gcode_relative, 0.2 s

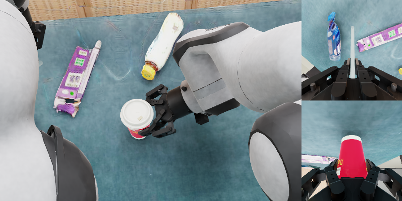R 469 -22 83, -3 79 -61, -100 -3 2, 63. L 579 232 244, -19 1 -98, 71 -69 -14, 10. Camera 93 -2 897, 47 -5 -88, -12 -99 0

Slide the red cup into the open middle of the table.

T1 G91 G1 X-0.2 Y4.0 Z-5.4 A0.0 B0.0 C0.0 S23.3
T2 G91 G1 X-5.5 Y-11.2 Z9.5 A-3.2 B2.9 C-1.4 S0.0
